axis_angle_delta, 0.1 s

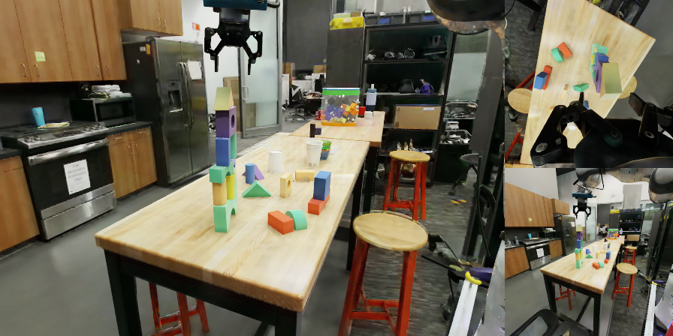R 645 -19 425, 13 -5 -99, 81 59 8, 79. Camera 88 580 424, 61 -74 -30, -77 -63 -1

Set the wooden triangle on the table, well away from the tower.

position: 2.8 0.3 -2.5; rotation: 0.13 0.99 -0.03 2.8; gripper: 7.2
